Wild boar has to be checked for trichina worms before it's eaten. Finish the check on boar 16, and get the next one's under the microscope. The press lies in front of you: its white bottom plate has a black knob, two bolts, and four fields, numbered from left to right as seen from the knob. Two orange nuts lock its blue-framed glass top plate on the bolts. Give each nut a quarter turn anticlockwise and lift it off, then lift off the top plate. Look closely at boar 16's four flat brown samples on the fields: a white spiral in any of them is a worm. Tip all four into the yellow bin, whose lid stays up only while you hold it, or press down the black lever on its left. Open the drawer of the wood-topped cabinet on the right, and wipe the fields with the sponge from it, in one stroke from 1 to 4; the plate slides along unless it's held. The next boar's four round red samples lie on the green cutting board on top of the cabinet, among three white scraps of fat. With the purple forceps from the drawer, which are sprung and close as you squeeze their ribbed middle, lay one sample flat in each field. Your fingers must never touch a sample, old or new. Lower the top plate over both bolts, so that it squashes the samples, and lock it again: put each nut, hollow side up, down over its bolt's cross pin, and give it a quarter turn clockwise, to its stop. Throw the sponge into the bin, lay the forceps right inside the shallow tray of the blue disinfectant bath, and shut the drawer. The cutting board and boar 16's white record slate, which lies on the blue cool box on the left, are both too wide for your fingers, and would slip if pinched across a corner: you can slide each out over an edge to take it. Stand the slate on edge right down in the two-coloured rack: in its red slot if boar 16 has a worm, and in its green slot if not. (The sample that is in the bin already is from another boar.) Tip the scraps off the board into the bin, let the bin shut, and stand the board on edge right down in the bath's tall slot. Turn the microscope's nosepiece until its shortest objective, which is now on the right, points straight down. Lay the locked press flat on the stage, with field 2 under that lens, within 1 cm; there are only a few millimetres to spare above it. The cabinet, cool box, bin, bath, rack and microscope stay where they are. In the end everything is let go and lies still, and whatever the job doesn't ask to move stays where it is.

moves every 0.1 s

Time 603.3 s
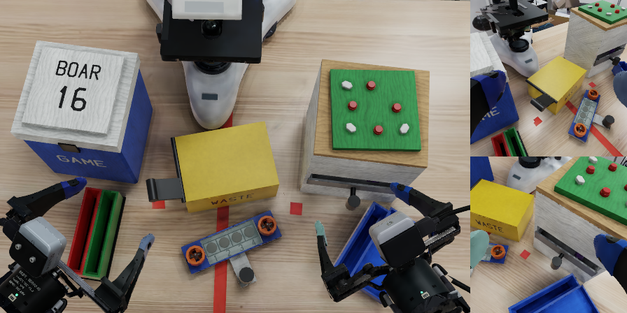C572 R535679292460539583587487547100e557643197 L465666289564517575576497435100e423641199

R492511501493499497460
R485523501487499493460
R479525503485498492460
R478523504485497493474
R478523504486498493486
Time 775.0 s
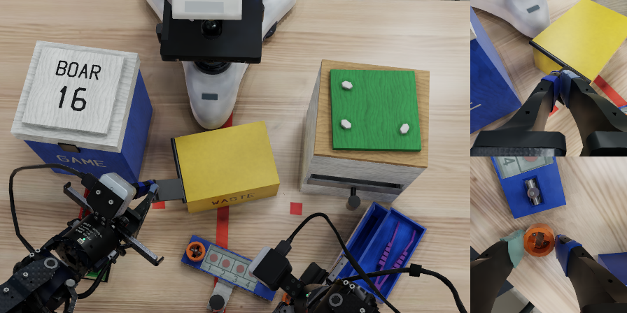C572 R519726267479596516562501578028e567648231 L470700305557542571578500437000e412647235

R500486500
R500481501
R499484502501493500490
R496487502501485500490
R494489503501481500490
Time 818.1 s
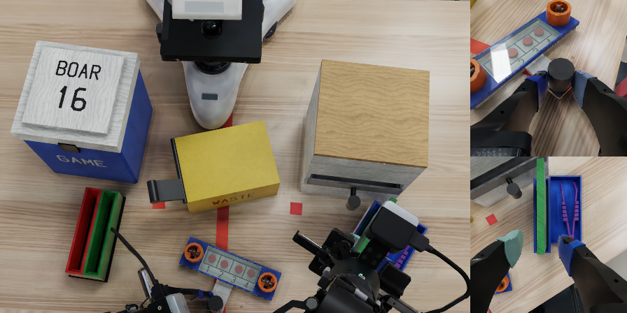C572 R541690280533581548583500444033e525655201 L491724266585541532535500407023e424657232

L500499501500500500479
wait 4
L500497500
L500494500
L501485500
L501477499
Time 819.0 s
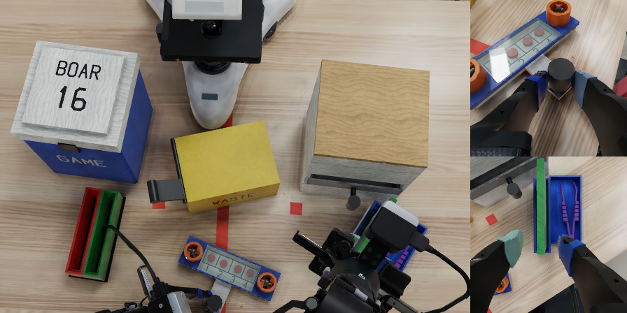C572 R541690280533581548583500444033e525655201 L491722266584544531534500406023e421655232

L500461508501497497490
L498450518501493496490
L496445525503491496490
L497444524503492496490
L496445521502492497490
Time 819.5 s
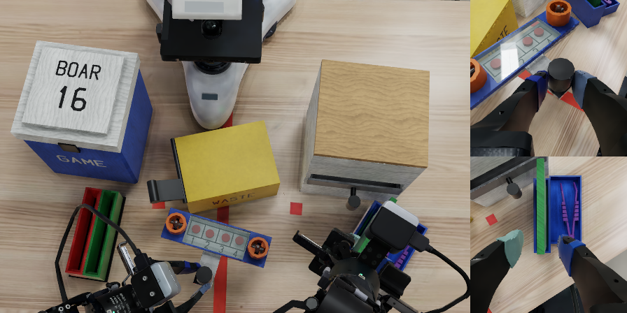C572 R541690280533581548583500444033e525655201 L487701275580544541545500411023e411645230

L496445522502492497490
L497446526502492497490
L498449529502492497490
L501461533503495497490e499499504
L503469537504498497490e505508508
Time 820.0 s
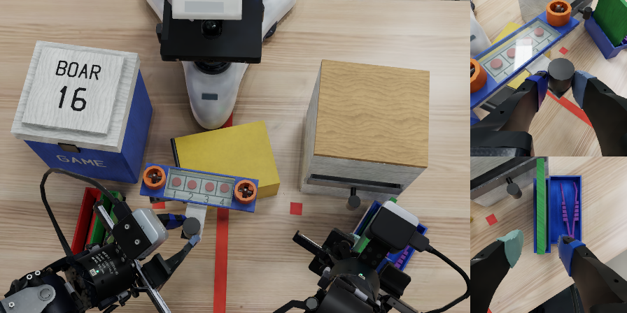C572 R541690280533581548583500444033e525655201 L485683287574545549556499417023e406639232

L503477535503499498490
L504482536503499498490
L505486539503499498490
L505487538503499498490
L504487539503499498490
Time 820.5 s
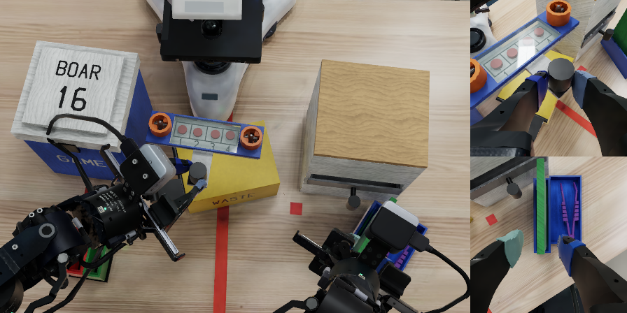C572 R541690280533581548583500444033e525655201 L487678304574545550556499417023e411645240

L504487540503499498490
L504487539503498498490
L504487539503498498490
L505488538502499498490
L504488535502499498490
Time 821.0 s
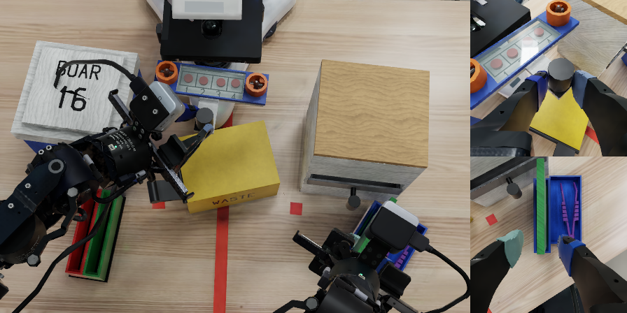C572 R541690280533581548583500444033e525655201 L489675321573544552558500418023e418649251

L503490523502499498490
L503494518502498498490
L504497517501497498490
L504497518501497498490
L503496516502497498490
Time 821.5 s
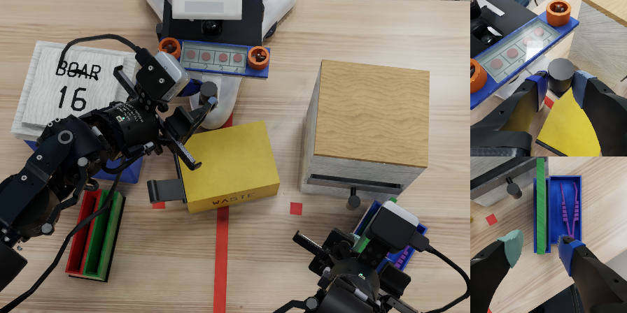C572 R541690280533581548583500444033e525655201 L490675329572544554561499420023e423650256

L501495513502498498490
L502495511502498498490
L502494511502498498490e508504503
L504494510502498498490
L502495510502498497490
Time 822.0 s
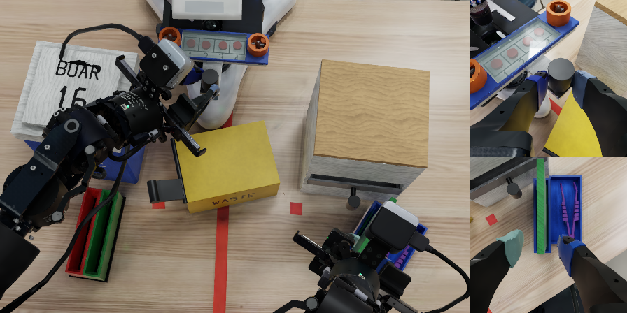C572 R541690280533581548583500444033e525655201 L490675334570544556563499422023e426651258

L501496508502499498490
L501494506502499498490
L502494504
L502495503
L501494503
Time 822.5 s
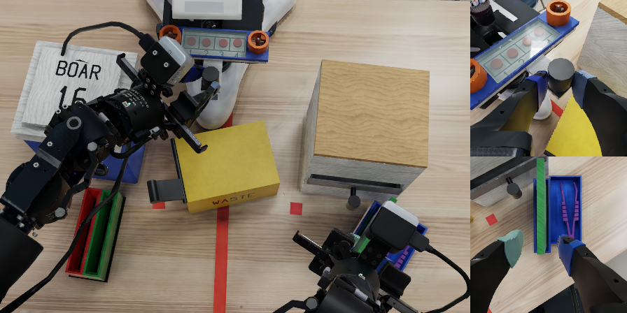C572 R541690280533581548583500444033e525655201 L490676335570544557563499423023e427651259

L501494503
L501494503
L501495502
L501495502
L501497501
L501497501
hold
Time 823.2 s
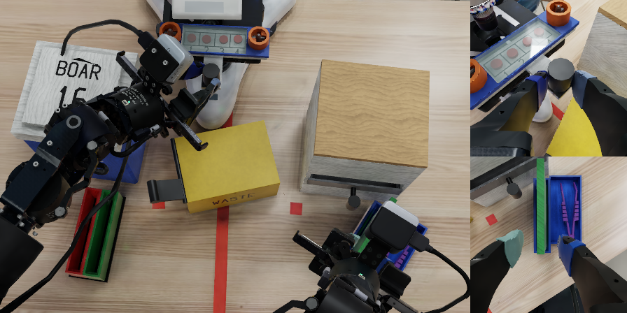C572 R541690280533581548583500444033e525655201 L491675335570542557564499423023e427651259

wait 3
L502501501
L503501503
L502501508
L500502510
L500502511
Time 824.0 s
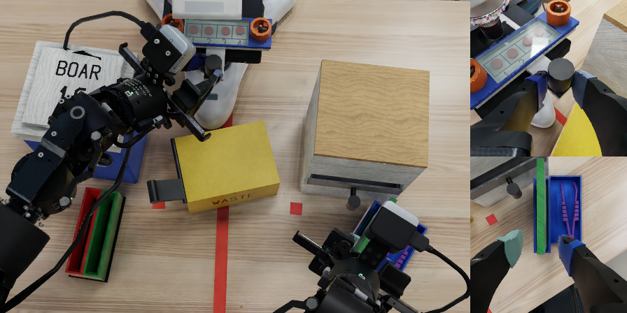C572 R541690280533581548583500444033e525655201 L491674339570542558564499423023e429650262

L500502511
L500502511
L500501511
L500502507
L500502506
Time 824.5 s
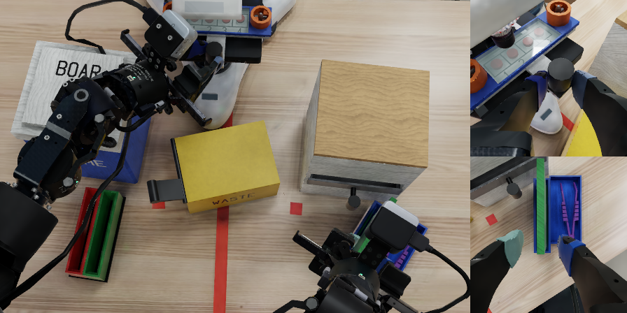C572 R541690280533581548583500444033e525655201 L491674343570542558564500423023e431649265

L500501506
L501501507
L501501504
L500502501
L500504500
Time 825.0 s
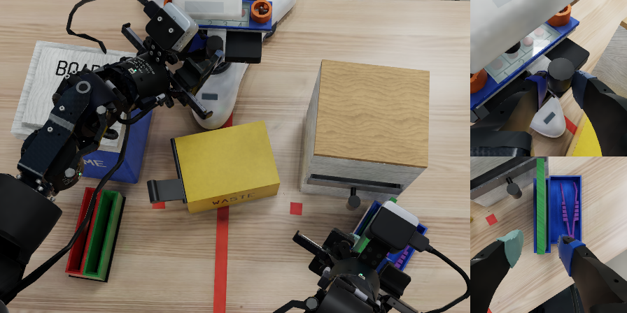C572 R541690280533581548583500444033e525655201 L492675346570542558564500423023e433649267

L500505500
L500506499
L500504499
L500504499
L500503499
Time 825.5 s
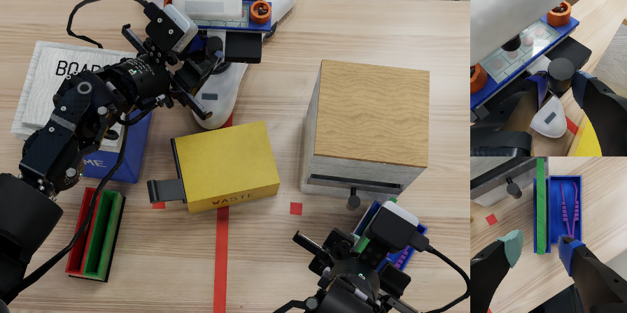C572 R541690280533581548583500444033e525655201 L492675346570542558564500423023e433649267

L501503499
L501502499
L500502499
L500502499
L500502499
L499502499
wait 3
L500501500499500500521
L500501499499500500521
L499501500500500501517
L499503500
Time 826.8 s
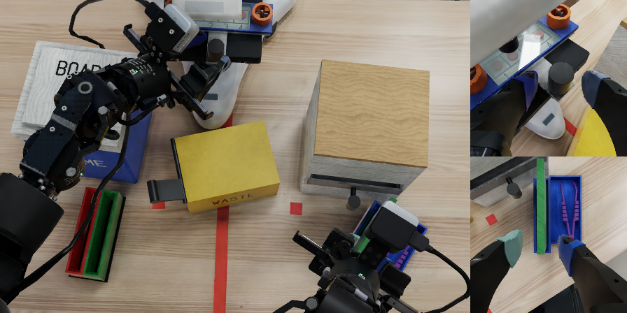C572 R541690280533581548583500444033e525655201 L492675346571541558564499423042e433649267

L499502500
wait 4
L495495495
L491489491
L488485490
L487486489
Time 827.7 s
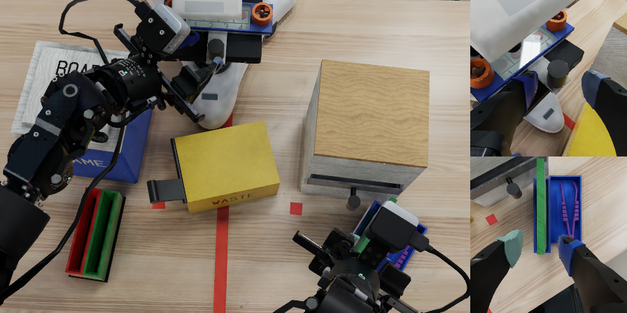C572 R541690280533581548583500444033e525655201 L489671343571541557563500422042e429648264

L487490479503502504500
L486495469506504509500
L490499471504504509500
L485503477505505510500
L476507480507506512500
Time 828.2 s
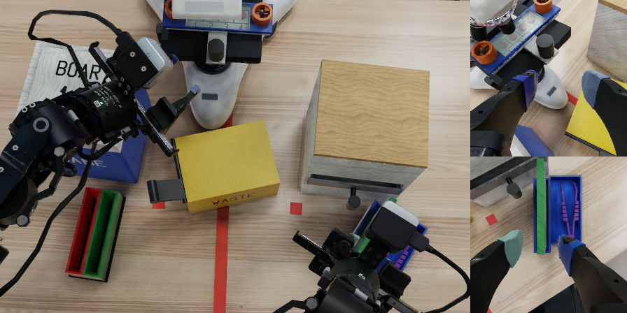C572 R541690280533581548583500444033e525655201 L481669332568546557557516420042e419646256

L478510484505504510500
L480510483505505510540
L477509480507506513540
L478509483505504511540
L479509484504505510526
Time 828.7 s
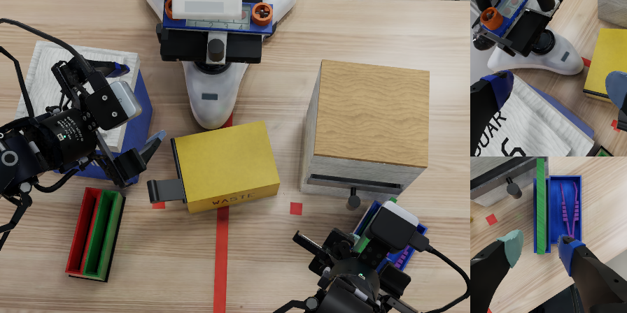C572 R541690280533581548583500444033e525655201 L469673325562552558546536419091e409640248

L474509483506506512514
L477509485505505511505
L481508487505505511500
L481507488507507514500
L478508489508507516500
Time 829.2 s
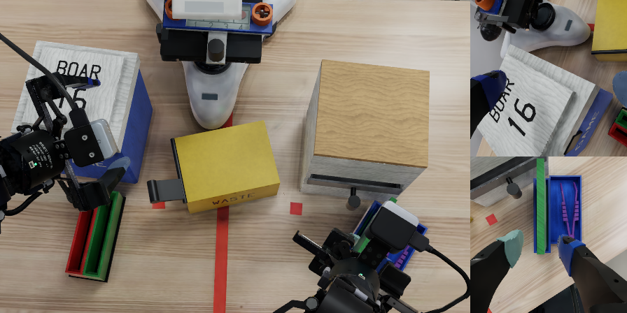C572 R541690280533581548583500444033e525655201 L457677319556558559527555421100e404633243

L480506490508507516500
L481506491508507516500
L480505491508508516500
L479506492508508516500
L479506492509507516500
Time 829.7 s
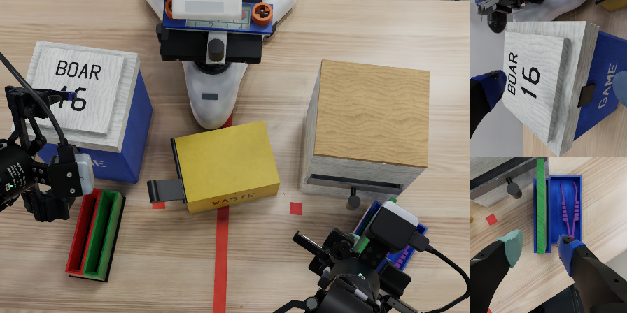C572 R541690280533581548583500444033e525655201 L446679317545562564499572430100e401626240

L480506492508507515500
L483506492506507514500
L488504495504504509500
L494505500503503506500
L497507504503503506500
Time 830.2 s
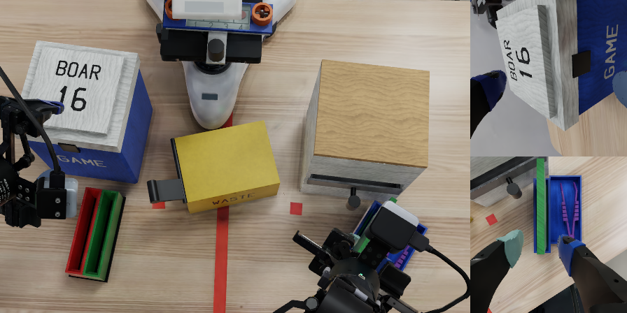C572 R541690280533581548583500444033e525655201 L440681315539564566478576439100e399623238

L497506506502502505500
L498505507502501503500
L497504508503501504500e503511501
L498505506502502504500
L498504506502502503500
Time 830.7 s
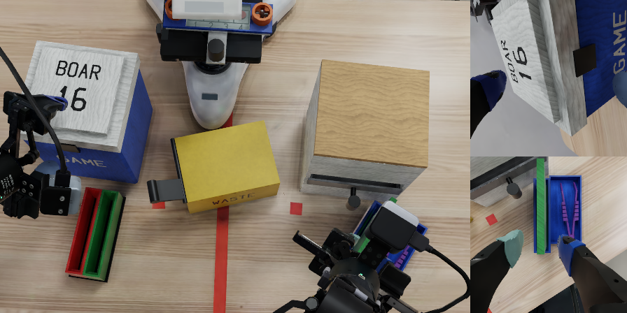C572 R541690280533581548583500444033e525655201 L439683318537563568470577444100e401626239

L498504503
L499502502
hold
hold
hold
L501505504
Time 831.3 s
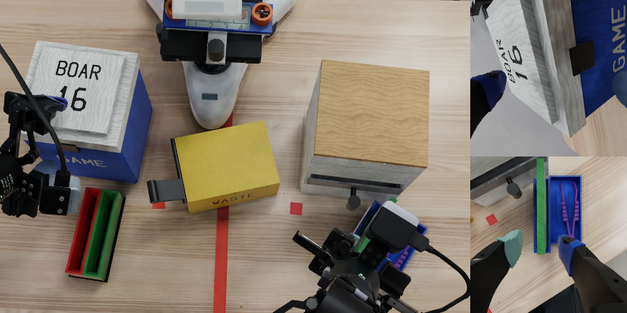C572 R541690280533581548583500444033e525655201 L439684319536563568469577445100e401628239

L500510506
L500514504
L499515501
L500511498
L499509496
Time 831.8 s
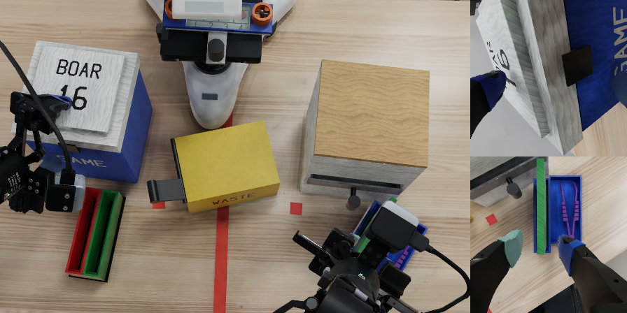C572 R541690280533581548583500444033e525655201 L439688321537561570470579446100e403631240

L498508489
L497507484
L498508479496500501500
L497508477496500502500
L498509477496500501500
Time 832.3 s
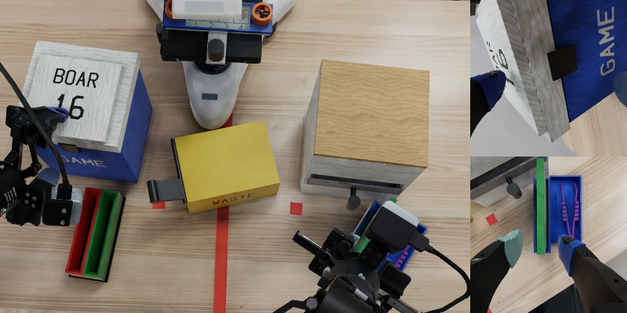C572 R541690280533581548583500444033e525655201 L438688317537560571470580447101e401628238

L498509477496500501500
L498509477496500501500
L498509476496500501500
L499508480496500501500
L499508483496501501500
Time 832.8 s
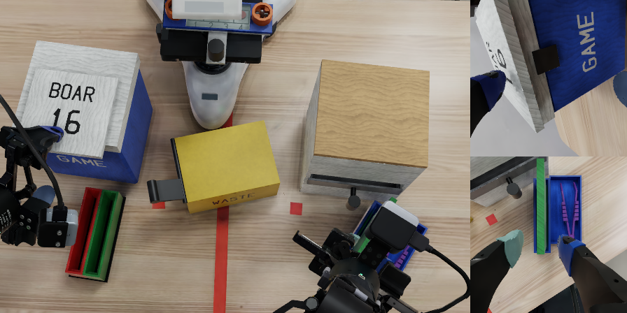C572 R541690280533581548583500444033e525655201 L437688310536560571470580447101e400624236

L499505487496501500500
L499503489496500501500
L500496492497500501500
L501490494
L500490499505503497489
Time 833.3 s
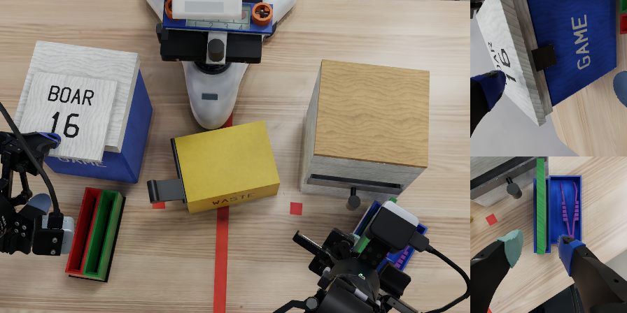C572 R541690280533581548583500444033e525655201 L437686308538561570470579447099e399620235

L500494501510505494489
L498498502512505493483
L498498502512505493488
L498498501512506492483
L497498502512506492488
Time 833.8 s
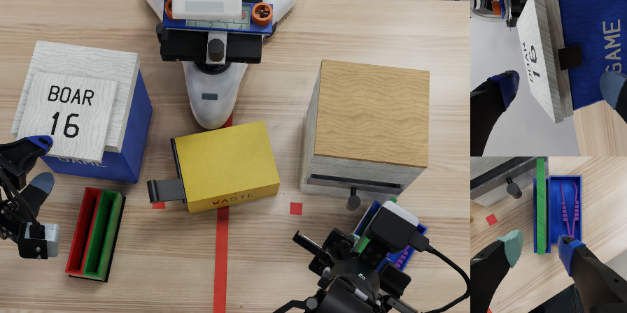C572 R541690280533581548583500444033e525655201 L438682310553538576478592469073e400624235

L497499503512505492482
L498497504512505492488
L497496505512505491483e512529495
L496493507513504491488e515533496
L494495506512503490482
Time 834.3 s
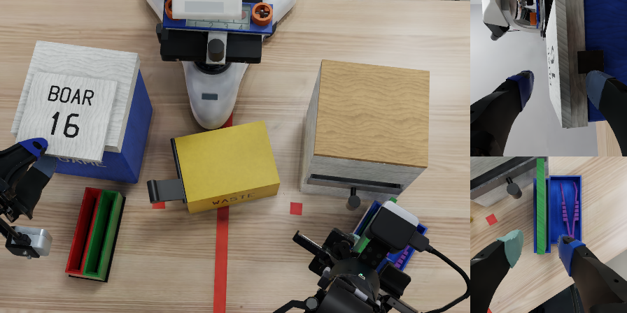C572 R541690280533581548583500444033e525655201 L438679311566512574492599492046e405636234

L496498504511504490488
L497499508507502495493
L495501510503499499500
L498501505e507508500
L498500502e505506497
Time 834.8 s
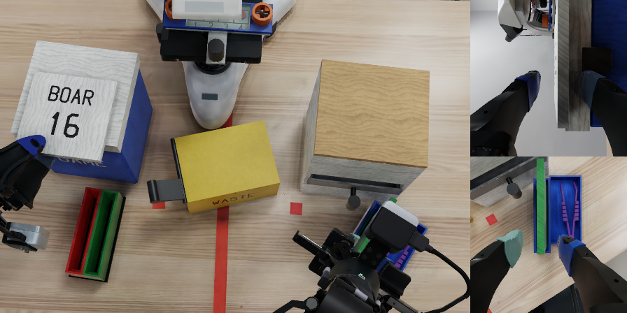C572 R541690280533581548583500444033e525655201 L437679314569501573498600501037e410645236

hold
L500501498
hold
hold
hold
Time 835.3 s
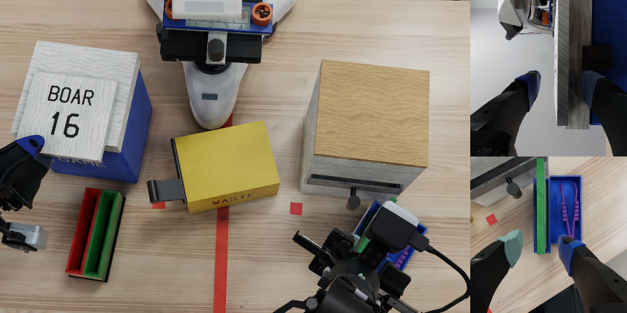C572 R541690280533581548583500444033e525655201 L437679314568501573498600500037e411645235

hold
hold
L500501500500500500464
L500501500500500500464
L500500501500500499478
L500499501500500500493e504504498
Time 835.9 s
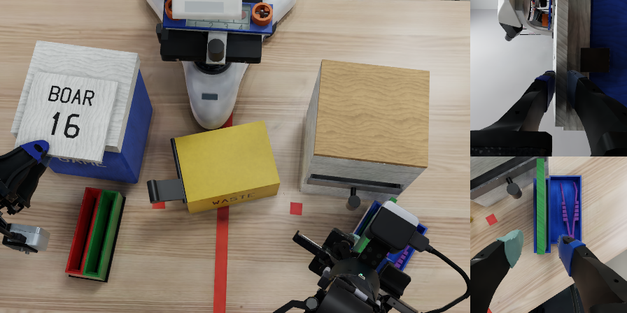C572 R541690280533581548583500444033e525655201 L437679314569501573498600500009e411645235

L500501500500500500493e503504498
L499500500501499499493
hold
hold
hold
L500497500
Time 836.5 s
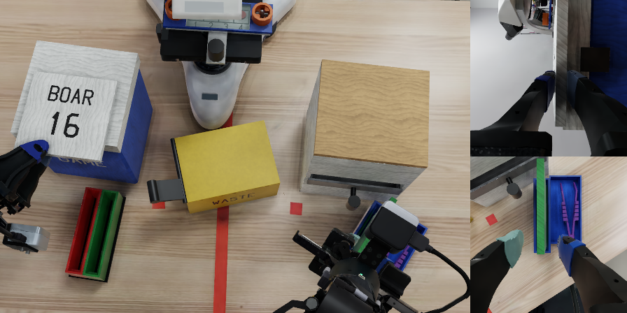C572 R541690280533581548583500444033e525655201 L437679314568501573499600500009e412646234

L500494500
L499490496
L499486492
L498483481497498498493e496491470
L499483471494496495493e496486460
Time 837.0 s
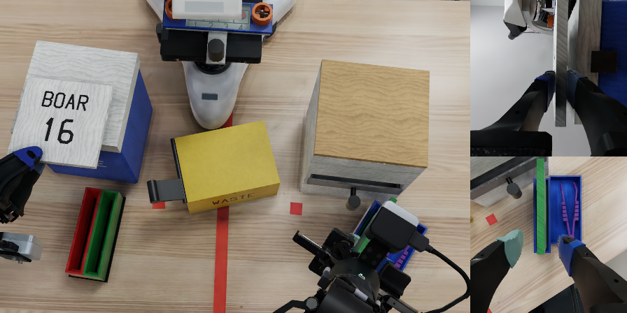C572 R541690280533581548583500444033e525655201 L436675308567502575501600497009e409642227

L499483466493495494492
L503485464491496493492
L501485465490496492493e500475464
L503488467491497493492e507482465
L501488467491495492492
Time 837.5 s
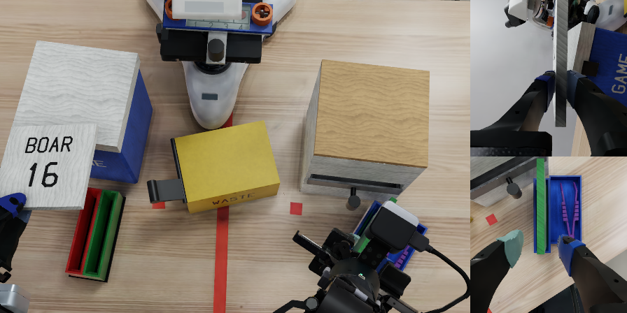C572 R541690280533581548583500444033e525655201 L436669291561508579514597480009e408632210

L502489465489495491492
L503492471491496493492
L505497481490495492492e515491477
L506501487488492490492e517496478
L505501493488489490492
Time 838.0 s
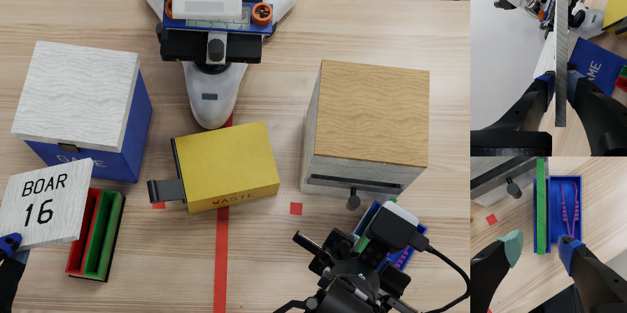C572 R541690280533581548583500444033e525655201 L437669280553516583531588463009e413624198

L504502497488489491492
L504502501488489492492
L505503501488488491493e515501487
L506503502488488491492e518505486
L505503503489488491492
